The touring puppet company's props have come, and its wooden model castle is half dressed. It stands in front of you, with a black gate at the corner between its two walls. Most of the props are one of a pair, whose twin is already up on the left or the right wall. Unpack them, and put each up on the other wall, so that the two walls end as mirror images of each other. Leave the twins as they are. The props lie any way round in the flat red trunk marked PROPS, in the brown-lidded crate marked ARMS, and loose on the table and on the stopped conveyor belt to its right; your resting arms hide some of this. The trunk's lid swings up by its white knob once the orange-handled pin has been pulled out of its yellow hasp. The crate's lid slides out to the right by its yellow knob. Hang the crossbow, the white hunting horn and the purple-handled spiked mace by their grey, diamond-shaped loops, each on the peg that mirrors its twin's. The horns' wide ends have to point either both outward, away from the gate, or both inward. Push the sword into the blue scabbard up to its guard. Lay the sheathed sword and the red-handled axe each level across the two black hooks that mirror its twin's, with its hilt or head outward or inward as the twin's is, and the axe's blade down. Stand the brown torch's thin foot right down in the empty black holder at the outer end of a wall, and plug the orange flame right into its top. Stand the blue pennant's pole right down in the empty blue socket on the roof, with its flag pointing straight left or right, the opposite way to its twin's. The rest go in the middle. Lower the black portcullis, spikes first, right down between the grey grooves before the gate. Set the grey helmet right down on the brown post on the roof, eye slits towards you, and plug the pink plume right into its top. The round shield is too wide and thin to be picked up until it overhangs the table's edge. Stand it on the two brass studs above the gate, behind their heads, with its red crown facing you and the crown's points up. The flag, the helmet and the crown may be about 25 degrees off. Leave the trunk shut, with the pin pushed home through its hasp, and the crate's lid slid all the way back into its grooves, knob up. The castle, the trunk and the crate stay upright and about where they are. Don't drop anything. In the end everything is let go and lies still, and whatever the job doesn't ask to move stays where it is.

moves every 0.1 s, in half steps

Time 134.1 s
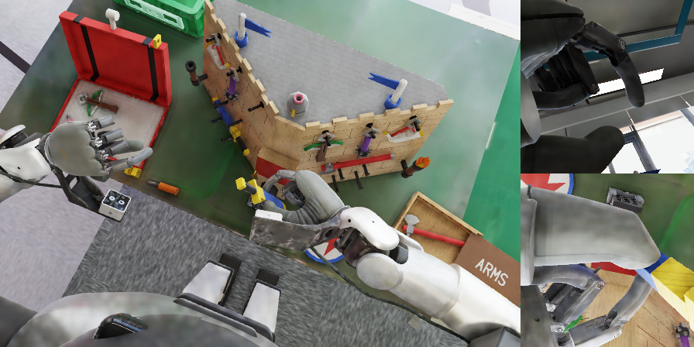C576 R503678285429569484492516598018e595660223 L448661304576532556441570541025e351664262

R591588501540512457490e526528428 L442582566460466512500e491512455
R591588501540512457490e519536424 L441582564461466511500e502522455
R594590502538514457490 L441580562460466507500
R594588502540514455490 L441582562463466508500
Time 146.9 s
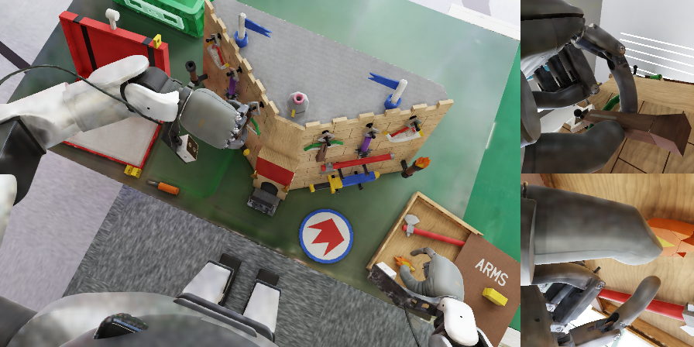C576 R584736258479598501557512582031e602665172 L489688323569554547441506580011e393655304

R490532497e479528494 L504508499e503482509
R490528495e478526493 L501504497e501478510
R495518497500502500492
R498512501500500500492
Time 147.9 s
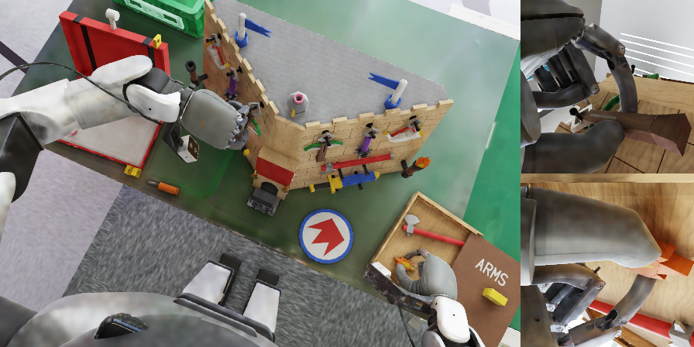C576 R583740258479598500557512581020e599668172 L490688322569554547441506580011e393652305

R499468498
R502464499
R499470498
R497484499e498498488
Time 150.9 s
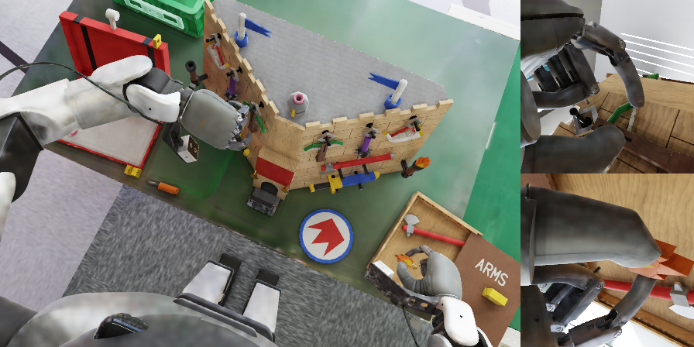C576 R579729260474597504553511584020e601666169 L489688323569554547441506580025e393652305

R448444522519484519490 L493498504
R439434527522482522490 L482488496
R431426532525480523490e492512501 L473480484
R427420535527480525490e487520504 L475476481498498501500
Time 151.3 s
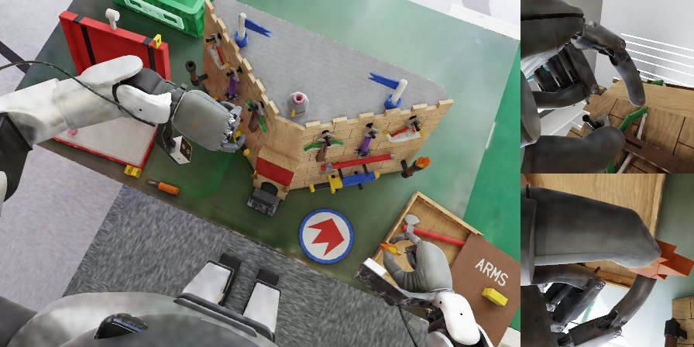C576 R566715266458589515540503592020e600667170 L486686321569555547441506580026e389651304

R424422532526480527490 L480476479496498499500
R424422532526480527490 L497468467489496493500
R425420534528480526490 L515462457484492489500
R424418532528480526490 L531448437477492487500
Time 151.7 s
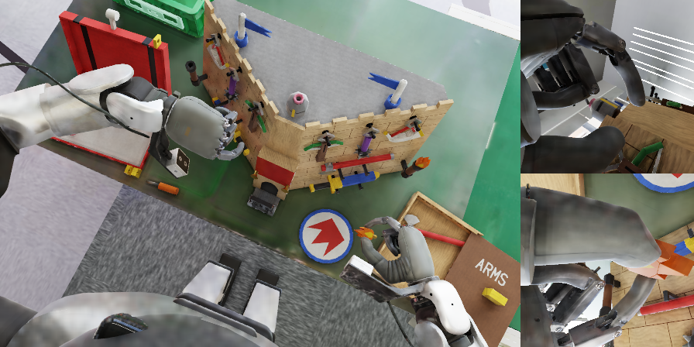C576 R550699272438575523526492596020e597672174 L486678313570556545438517576026e385651303

R426418531528480526490 L541436421471490484500
R424418530528480526490 L548430412471490482496
R426420529528480526490 L550432409469492483500
R426418529528480526490 L551438415471492484500
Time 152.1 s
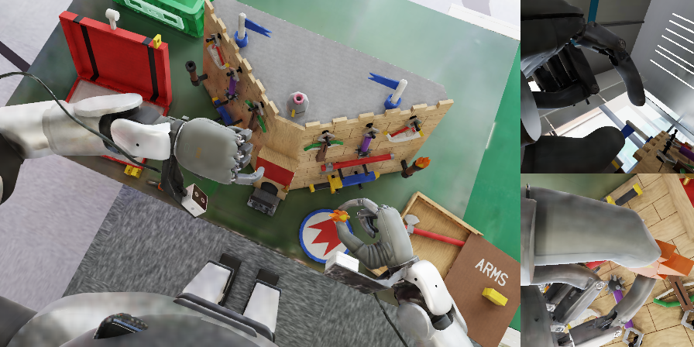C576 R534682278422557526515476596020e591679182 L496665296573557538435540564026e387654303

R427420529526480527490 L551446421474490486500e545542489
R436430524522482522490 L546466438477492489500e548544486
R446440522519486519490 L543482454481492494500
R463458515513490514490 L540498469487490498500
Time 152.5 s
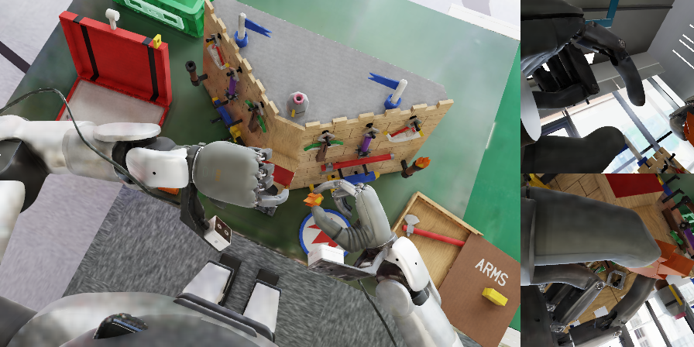C576 R522668283411540524508463593020e584685193 L505659285573558536433553552026e396660301

R475474508510494509490 L538504475489492498500
R489488506503496503490 L532514483489492499500
R497496503 L528516490490492501500
R501500502e493504498 L517510494494496502500
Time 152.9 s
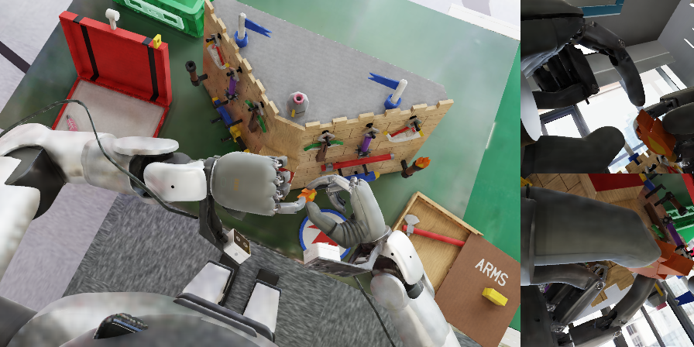C576 R519665284410537522507461592020e582686196 L511661283572560536431556545026e402664299

Re492506496 L508504497
hold
hold
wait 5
L506508500499496503500
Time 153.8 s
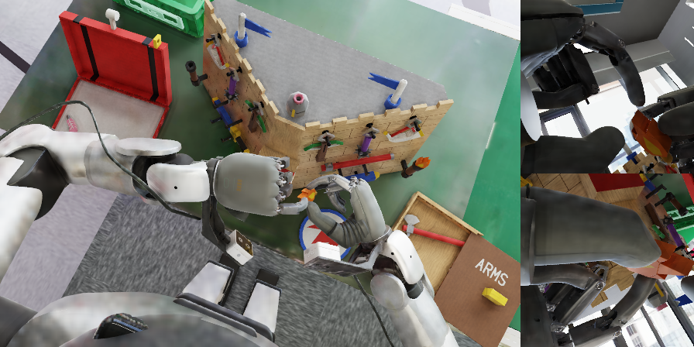C576 R519665284410537522507461592020e581686195 L512661283571560536430556544026e403665299

L515516501499494503500
L520520504499494503500
L523520505499496503500
L518516504
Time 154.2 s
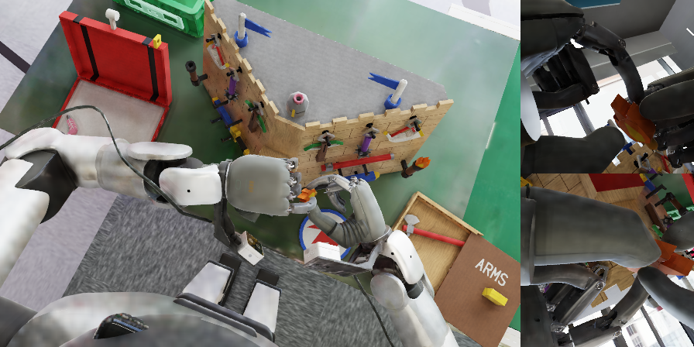C576 R519665284410537522507461592020e581686195 L516665284569562538427555541026e407666298

L515512506
L510506503500498500491
L508502499500500500491
L506498498500500500482
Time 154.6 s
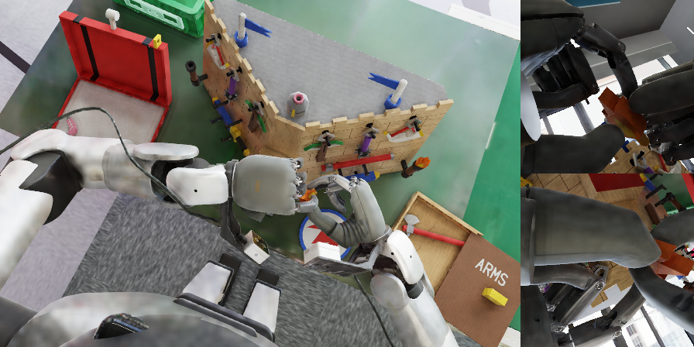C576 R519665284410537522507461592020e581686195 L518666284569562538427555541014e408666297

L502498499500500500486
L499500503500500500495
L499500503500500500495
L501500502500500500495
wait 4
R500500500500502500522
R500500500500502500522
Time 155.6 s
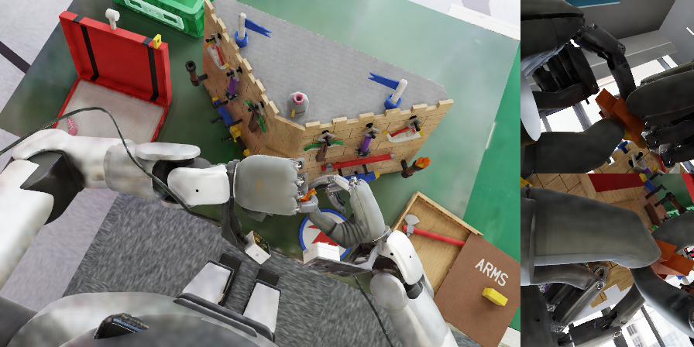C576 R519665284410537523507461592026e581686195 L519666284569562538427555541010e409666297

R500500500500500500513
R497502497
R497502497
R497500497
R495500497
R496502495
R497502491
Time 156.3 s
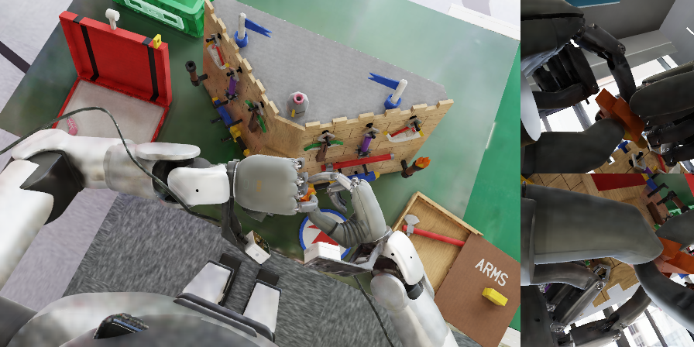C576 R520666284410537523508461592033e582686195 L519666284569562538427555541010e409666297

R509496489
R518492490
R528488488
R535484486
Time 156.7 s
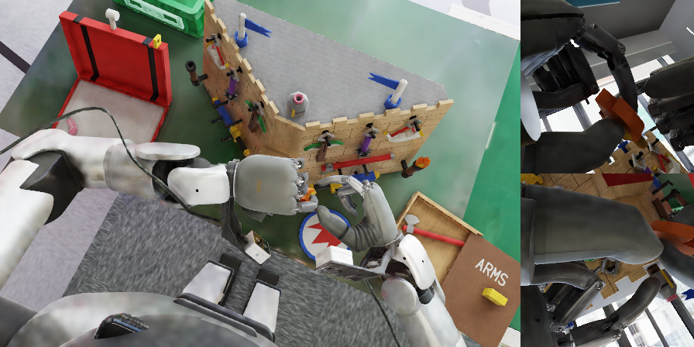C576 R525664282410537523508461592033e585685192 L519666284568562538427555541010e409666297

R528486488
R516492490
R504496494
R499500496
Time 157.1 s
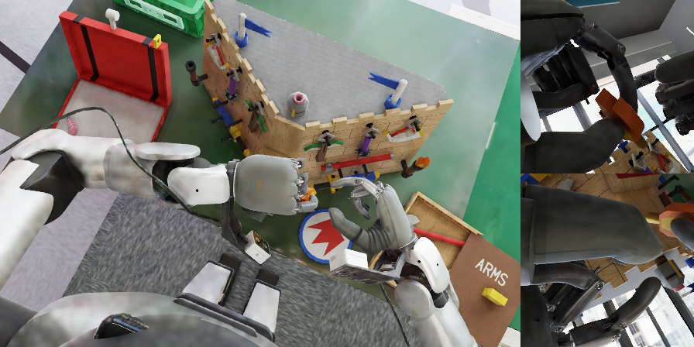C576 R529662281410537523508461592033e588682191 L519666284568562538427555541010e409666297

R497500497
R497500497
R497500497
R495500497
R495500497
R497500497
R497500497
R497500497
R495500497
R495500497
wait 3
R510512499499500496500 L487504513497494503495
R523522499497502491500 L475508525493490504495
R548544498492508482500 L453518550489484504495
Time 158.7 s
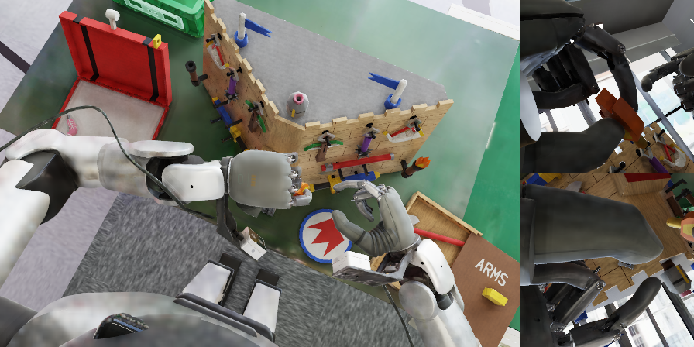C576 R532665280412541523507462592033e590681189 L515667288565565539424555535010e405666297

R564556497490510476500 L437524564485478507495
R579568496485512469500 L423530579482472510495
R587574494485512467500 L418530583480470509495
R590576493484512465500 L413534586480468509495
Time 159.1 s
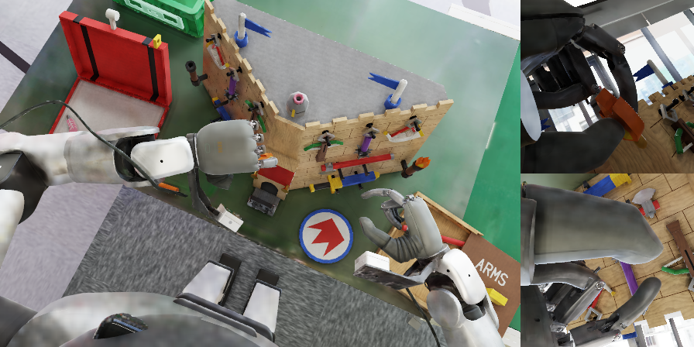C576 R548679279425562524506470595033e597674183 L499673304553574541416553513010e390666295

R590574493482512466500 L414534584480466511495
R592572492485514467496 L415534586481466513495
R592572492485514467500 L418534587480468511495
R590574491483512468500 L421536592482464510495e460498482
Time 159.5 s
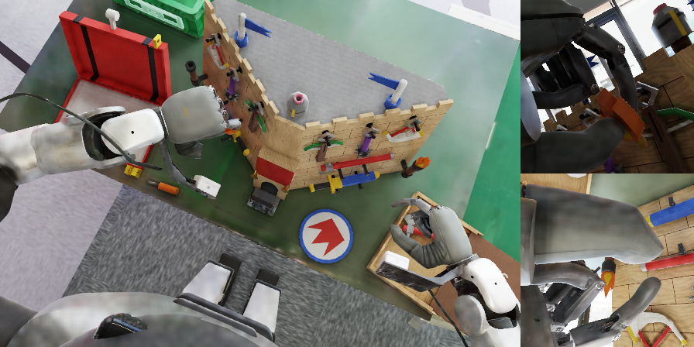C576 R566695277445581522509480598033e602668179 L482680321537583541413546485010e378664293

R590572491483512468500 L424538593483464512495e471500484
R592570490485512467500 L428538592480464511495
R594570489485514467500 L430538598481462513495
R591570488483514468494 L435538600481462513495
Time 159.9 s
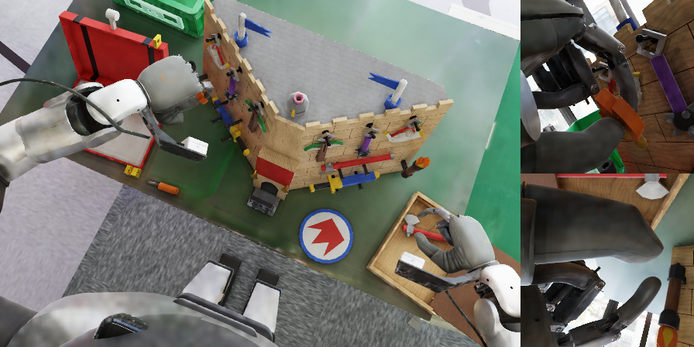C576 R585710275467593515514489598031e603665178 L467688341519591536417534456010e375663291

R591570488482514466494 L440536603483460512495
R592570490484514465500 L455532598484462510495
R589570489485514467500 L468532591484464510495
R573562492484512472500 L483524575488470508495
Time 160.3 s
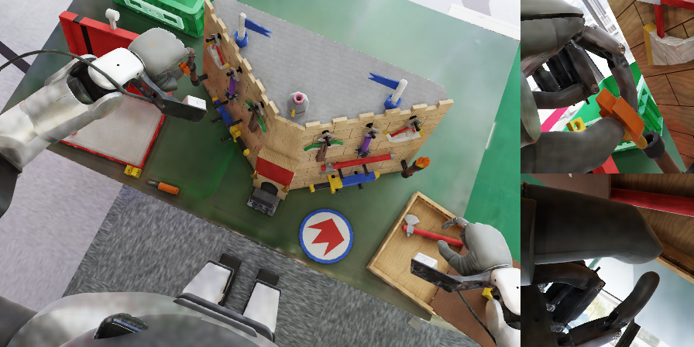C576 R603726272492600505521497598027e603665180 L457695361502596529430521432010e380663295

R561556494487510475500 L497516560489476506495
R540538499492508482500e489518512 L507512540492482503495
R525528498494506487500 L510510530494484502495
R511512501498504494500 L509506514496492501495
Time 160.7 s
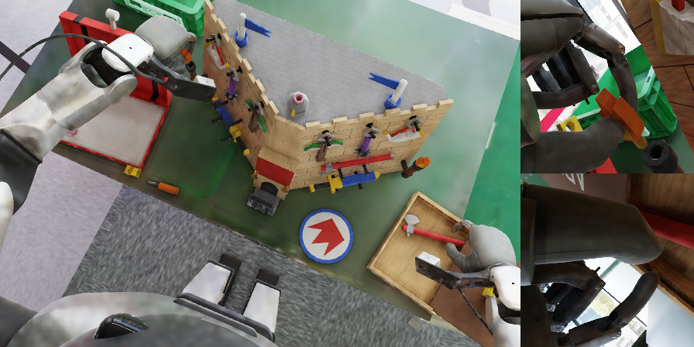C576 R610733271504600499526500597027e602668183 L458698368496597524438516423009e388662298

R504504499 L506500504
hold
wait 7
L502502499497502499495
L502504499497506497495
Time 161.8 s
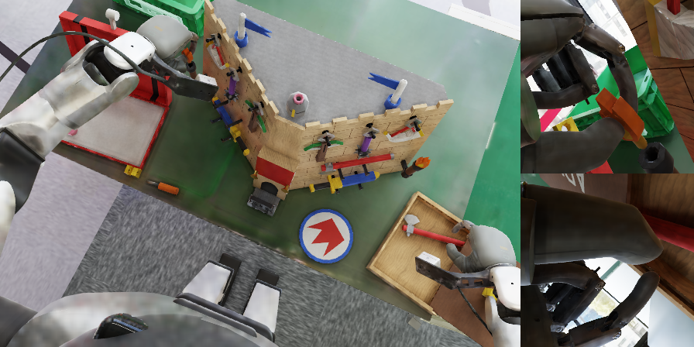C576 R611733271505600498526500596027e602668183 L459698369497597522438515423009e389662298

L502506499497506499495
L498510501
L498510501500502500495
L499510498
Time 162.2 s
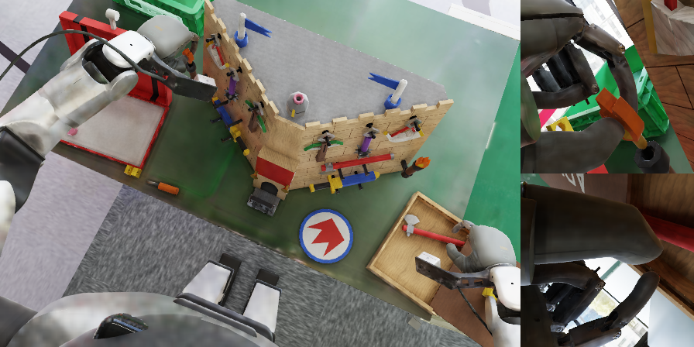C576 R611733271505600498526500596027e602668183 L459699369498598521436515424009e389662298

L499512498
L499512498
L501512497
L499512498
